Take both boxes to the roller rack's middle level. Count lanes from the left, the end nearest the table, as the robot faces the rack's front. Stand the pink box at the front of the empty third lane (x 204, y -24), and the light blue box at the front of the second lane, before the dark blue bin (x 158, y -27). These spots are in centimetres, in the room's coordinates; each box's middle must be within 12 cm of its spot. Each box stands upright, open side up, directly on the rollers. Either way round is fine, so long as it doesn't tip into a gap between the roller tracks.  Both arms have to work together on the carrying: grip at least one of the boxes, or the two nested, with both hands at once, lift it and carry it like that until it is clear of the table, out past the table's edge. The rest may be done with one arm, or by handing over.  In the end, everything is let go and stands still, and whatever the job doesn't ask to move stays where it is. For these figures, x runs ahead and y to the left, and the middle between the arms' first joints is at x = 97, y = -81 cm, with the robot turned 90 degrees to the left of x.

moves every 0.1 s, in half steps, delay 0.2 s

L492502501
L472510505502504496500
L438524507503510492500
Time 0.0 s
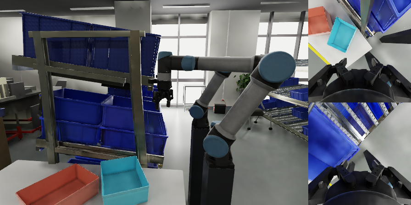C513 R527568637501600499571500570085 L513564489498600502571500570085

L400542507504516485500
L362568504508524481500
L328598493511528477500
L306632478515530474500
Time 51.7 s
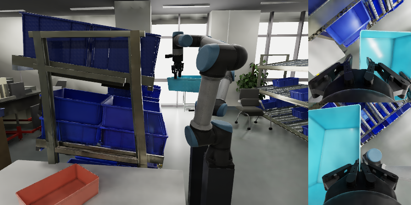C513 R601533604466592518563508578003 L544526574504599514562486577050

L498466496
L498478498
L498488500
L498494502
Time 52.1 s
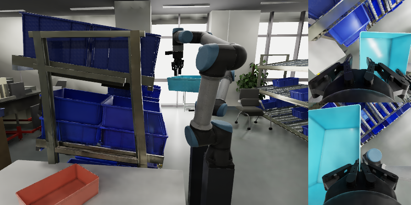C513 R601533604466592518563508578003 L544521573504599514562486577050

L498496502
hold
hold
hold
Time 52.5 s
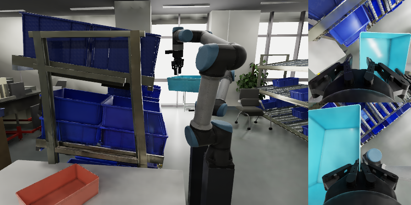C513 R601533604466592518563508578003 L544520573504599514562486577050

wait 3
R498500500
R492504503502506500497
R484508504502514500497
R475514507502524502497
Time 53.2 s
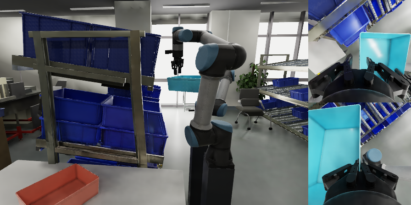C513 R601533604466592518563508578003 L544519573504599514562486577050

R465520512502534502497
R456526517502544502497
R448532524504552502497
R441538533504562504497
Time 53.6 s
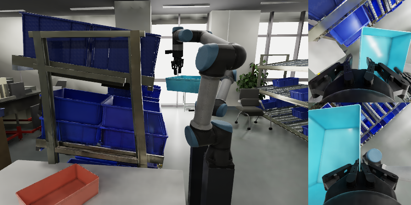C513 R598535605468592522569507572003 L544519573504599514562486577050

R437542543504570504497
R436546554506576503497
R435550564506584503497
R438554575506588503497
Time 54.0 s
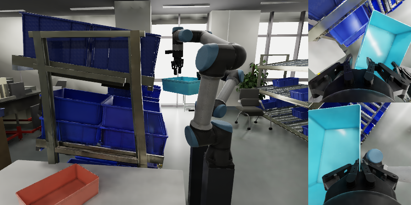C513 R591539608474591531584507553003 L544520573504599514562486577050

R443558585508594501497
R452560594508596501497
R461562601508600501497
R474564606508602499497
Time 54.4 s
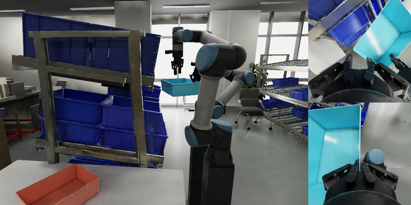C513 R583545616486590541598506520003 L544520573504599514562486577050

R486564610508602499497
R499566611508604499497
R512564609510602497497
R524564606510600497497
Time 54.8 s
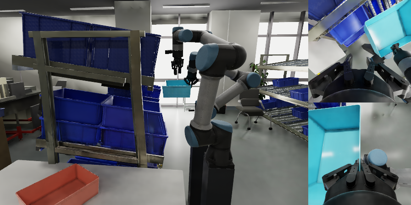C513 R579553629505589546598506479003 L544519573504599514562486577050

R535562599508598497497
R545560592507596495497
R552558583507592495497
R557556572506586495497
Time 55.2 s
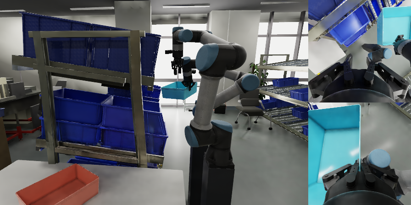C513 R581560642525587543580506441003 L544519573504599514562486577050

R557552562506580495497
R558548552506574495497
R555544542504566496497
R550538533504558496497
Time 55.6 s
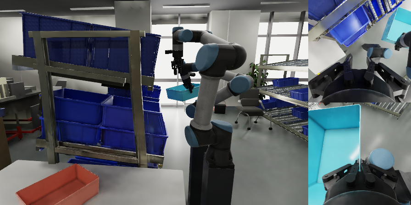C513 R587567651541585533554507416003 L544519573504599514562486577050

R545532525504548498497
R536526518502538498497
R527518511502528498497
R517512506502518498497
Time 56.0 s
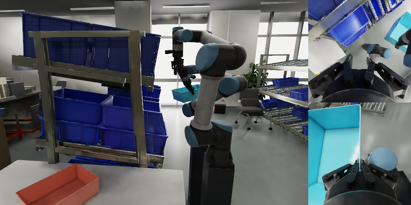C513 R593571655549584523531507405003 L544519573504599514562486577050

R510508503502510500497
R504504502
hold
hold
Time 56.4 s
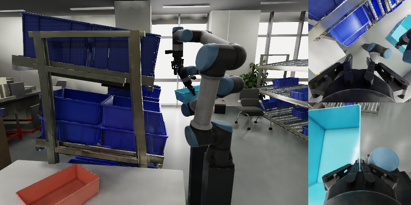C513 R596573657552583518523507403003 L544519573504599514562486577050

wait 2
R498502502
R491504509498498500497
R482506522496494502497
R468512536494490505497
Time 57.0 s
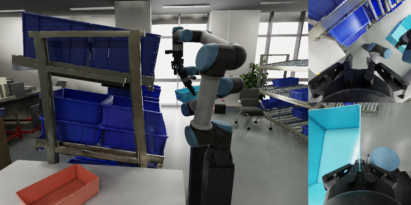C513 R596573657552584519522508403003 L544519573504599514562486577050

R454518552495484507497
R437526568493480509497
R425534581491476511497
R412542593491472511497
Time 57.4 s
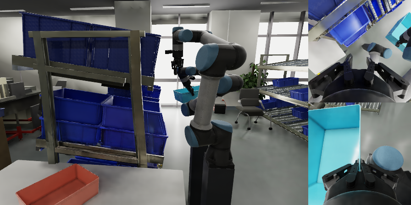C513 R593574661550585519525507403003 L544519573504599514562486577050

R399552604489468513497
R390562611490462515497
R380572616490458515497
R373582619490454517497
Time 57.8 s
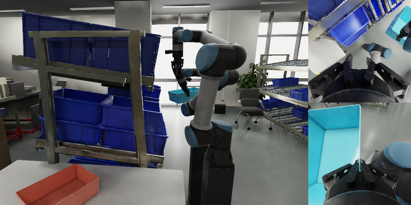C513 R583579671544587522535506406003 L544519573504599514562486577050

R369592620492452517497
R365600618492448517497
R362608614494446517497
R362616610494444517497
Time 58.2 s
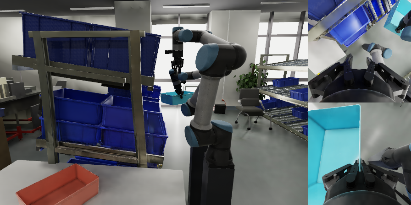C513 R569588686533591525551505414003 L544519573504599514562486577050

R363622602496442517497
R366626594498440516497
R371628583500440516497
R377630572502440516497
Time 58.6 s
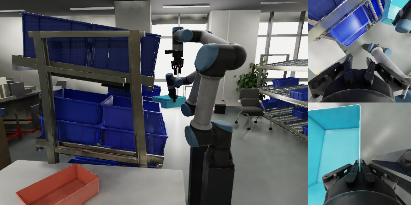C513 R552601700521593529568508427003 L544519573504599514562486577050

R382630560504440516497
R391628549506440513497
R398624538508442513497
R406618527507442511497
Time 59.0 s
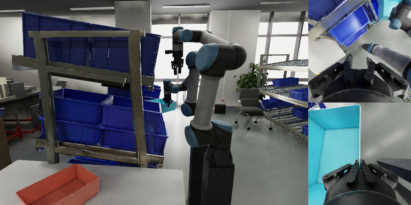C513 R538616709507594533583513446003 L544519573504599514562486577050

R415610516509446511497
R424602509509448509497
R432594502511452509497
R441586495511456507497
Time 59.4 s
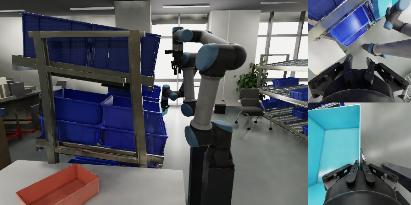C513 R527630714494593537592519467003 L544519573504599514562486577050

R449576492511460507497
R456566489509464505497
R464554488507470505497
R472542487506476503497
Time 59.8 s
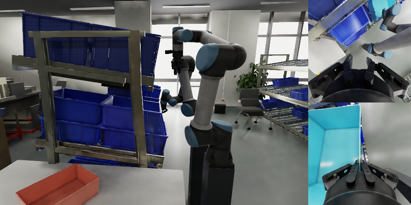C513 R520640714484591539596523485003 L544519573504599514562486577050

R479532488504482504497
R485522492502488502497
R491514493500492502497
R493510495
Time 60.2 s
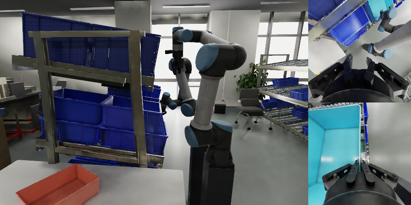C513 R516645713478589540597525496003 L544519573504599514562486577050

R495506494
R496506496
R498504496
R498502498
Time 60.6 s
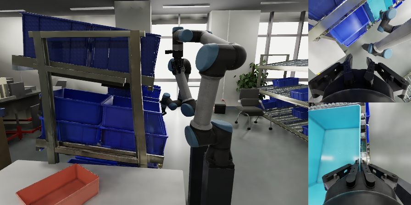C513 R516646713477589540597526498003 L544519573504599514562486577050

hold
hold
hold
hold
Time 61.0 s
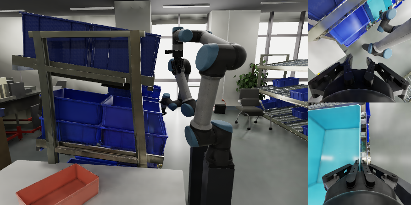C513 R515647712476589539597526499003 L544519573504599514562486577050

R500508500
R500516500
R500522500
R500524502
R500524502
R498522502
R498520502
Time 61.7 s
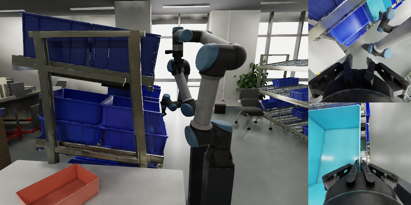C513 R515649712477589539597526499003 L544519573504599514562486577050

R498518504
R498516504
R498516504
R498514504
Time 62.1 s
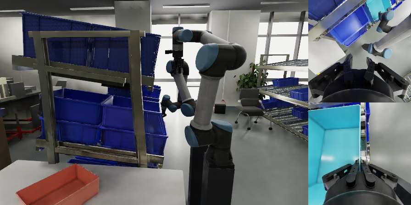C513 R516652712477589539597526499003 L544519573504599514562486577050

R498512504
R498510504
R498508504
R498508502
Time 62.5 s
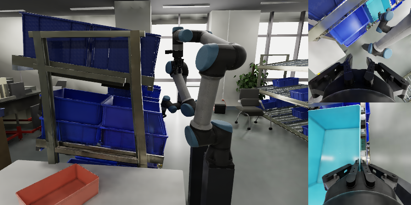C513 R515654712477589539597526499003 L544519573504599514562486577050

R498508502
R498508502
R498508504
R498506504
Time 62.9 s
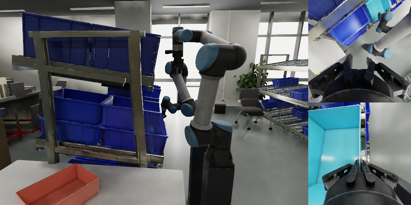C513 R515655712477589539597526499003 L544519573504599514562486577050

R498506504
R498506504
R500506504
R500506504
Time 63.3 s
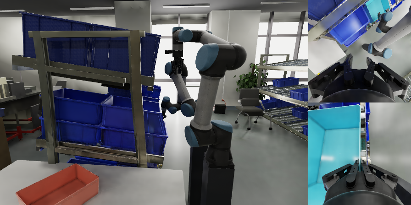C513 R515656712477589539597526499003 L544519573504599514562486577050

R500506504
R498504504
R498502504
hold
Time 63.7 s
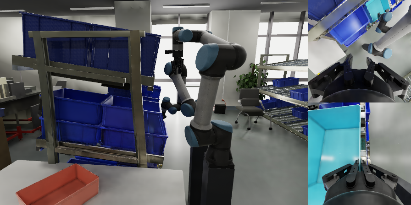C513 R515657712477589539597526499003 L544519573504599514562486577050

hold
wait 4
R500500500500500500540
R502500500500500500540
R502500500500500500540
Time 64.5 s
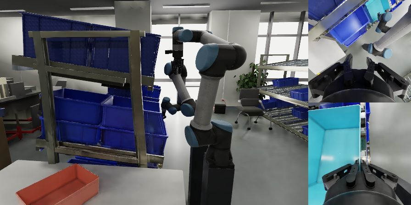C513 R515657712476589539597526499003 L544519573504599514562486577050

R502500498500500500540
R502502498500500500537
R502502498500500498522
R502502498500500498508
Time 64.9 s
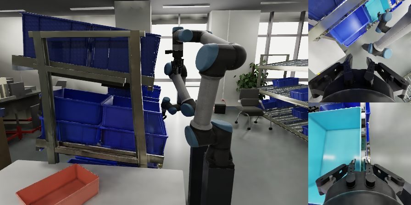C513 R515657713476589540596526499035 L544519573504599514562486577050

R502502498500500498507
hold
hold
hold
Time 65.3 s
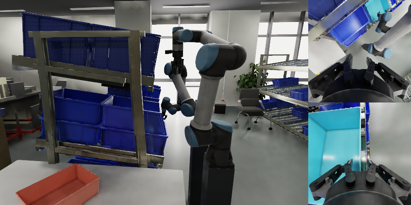C513 R515657713477589540597526499050 L544519573504599514562486577050

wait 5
R502488496
R505478491
R509468487
R510460483
R510456481
R512454481
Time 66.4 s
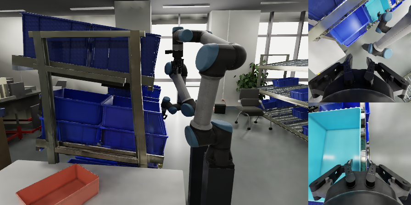C513 R516655711477589539597525499050 L544519573504599514562486577050

R510458481
R510456483
R510456483
R512456481
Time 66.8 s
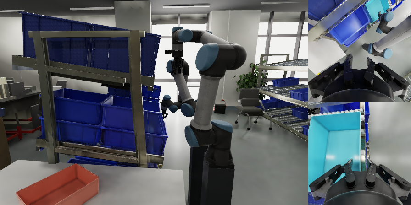C513 R517650709477589539597525499050 L544519573504599514562486577050

R512454481
R512454481
R512454481
R512456483
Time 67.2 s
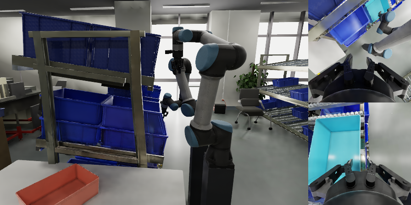C513 R518645707477589539597525499050 L544519573504599514562486577050

R509468487
R507478491
R503486494
R502492496
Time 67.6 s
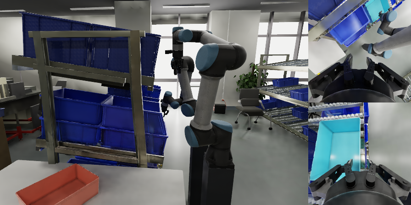C513 R520641705477589539597525499050 L544519573504599514562486577050

R502496498
hold
hold
hold
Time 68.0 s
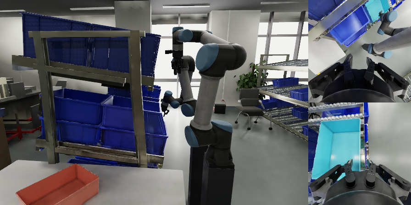C513 R520640704477589539597525499050 L544519573504599514562486577050

hold
R498494498
R493482491500502500500
R487464475502506500500
R479440456504508500500
R474412434506512501500
R472386415508516503500
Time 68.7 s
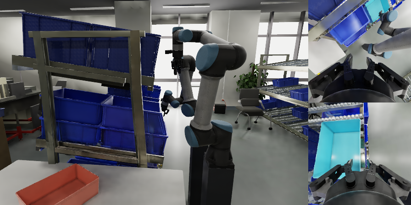C513 R520638703478589540597525498050 L544519573504599514562486577050

R476362392511518505500
R484342373515520506500
R498326355517522510500
R516314343520524514500
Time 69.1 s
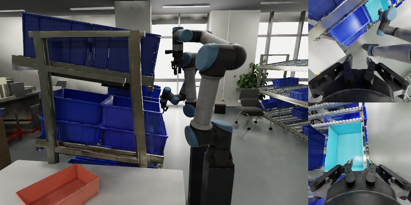C513 R517625693480588544596526493050 L544519573504599514562486577050

R540308334520524520500
R538350373516518516500
R556350373518516520500
R575352377519516524500
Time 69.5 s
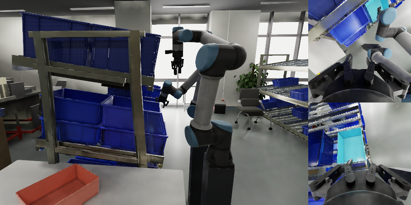C513 R518604675480583552594531486050 L544519573504599514562486577050

R596346374519516528500
R615346378520516534500
R628354391518514536500
R632368406516512538500
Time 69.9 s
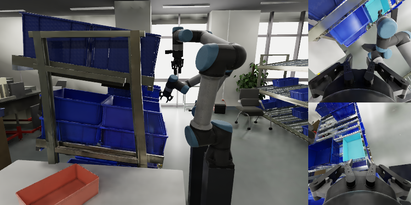C513 R526587660477577560590541482050 L544519573504599514562486577050

R627386427514510537500
R614404445512508533500
R596424461509506527500
R572446476506504521500
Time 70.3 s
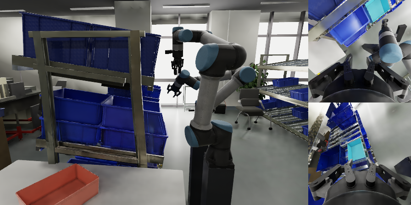C513 R542571648469568567581555481050 L544519573504599514562486577050

R547464485504502514500
R525478493503502508500
R512486497
R504490498
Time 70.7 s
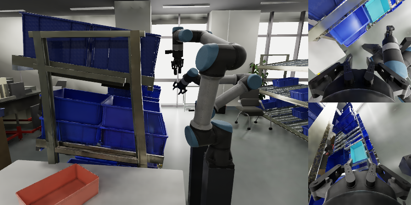C513 R551564644465563569576563481050 L544519573504599514562486577050

R502492500
R500494500
R500494500
R498496500
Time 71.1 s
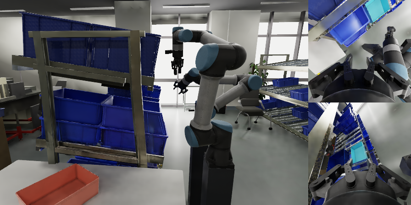C513 R552563644464562570575564481050 L544519573504599514562486577050

hold
hold
hold
hold
